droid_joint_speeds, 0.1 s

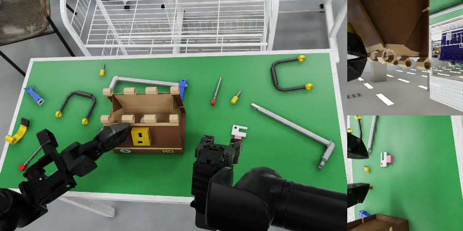R joints -67 -59 99 -132 67 2 76, 434 -167 142, 62 -7 -78, 11 99 -1, 40. L joints 14 27 -4 -104 112 39 -5, 445 73 183, 65 -76 0, -1 -1 100, 0. Camera 157 -198 915, 40 19 -90, 10 -98 -16

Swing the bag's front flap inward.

[0.12, -0.09, 0.09, 0.11, 0.21, 0.08, -0.16, 0.57, 0.00, 0.00, 0.00, 0.00, 0.00, 0.00, 0.00, 1.00]
